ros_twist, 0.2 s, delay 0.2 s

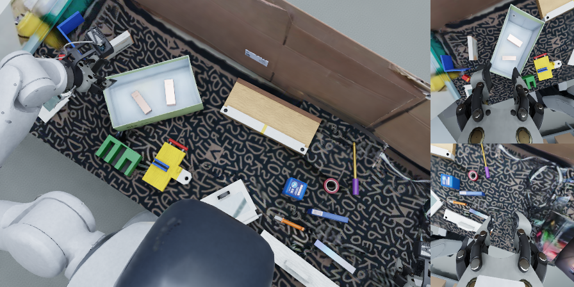R 331 -446 236, 50 18 -85, 34 -94 0, 41. L 334 440 249, 51 -19 -84, -34 -94 0, 40. Camera 185 14 1272, 14 9 -99, 53 -85 0

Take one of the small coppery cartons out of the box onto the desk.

right_twist: {linear: {x: 0.000, y: 0.000, z: 0.000}, angular: {x: 0.00, y: 0.00, z: 0.00}}
right_gripper: {position: 0.040}
left_twist: {linear: {x: 0.000, y: 0.000, z: 0.000}, angular: {x: 0.00, y: -0.01, z: -0.01}}
left_gripper: {position: 0.040}
